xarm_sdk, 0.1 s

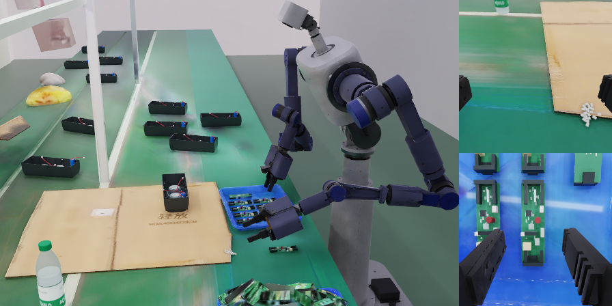R 224 -22 66, 35 5 -94, 11 -99 -2, 37. L 365 434 129, 92 1 -38, 2 -100 2, 82. Camera 568 1775 870, -10 -93 -34, -99 11 0
right.set_servo_cartesian([224.2, -22.5, 66.3, -179.1, -20.4, 6.2])
right.set_gripper_position(387)
left.set_servo_cartesian([364.7, 434.4, 128.6, 177.7, -67.5, 3.3])
left.set_gripper_position(850)

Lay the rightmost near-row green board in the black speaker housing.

right.set_servo_cartesian([231.1, -19.3, 44.2, -179.7, -20.1, 5.9])
right.set_gripper_position(391)
left.set_servo_cartesian([364.7, 434.5, 128.6, 177.6, -67.5, 3.4])
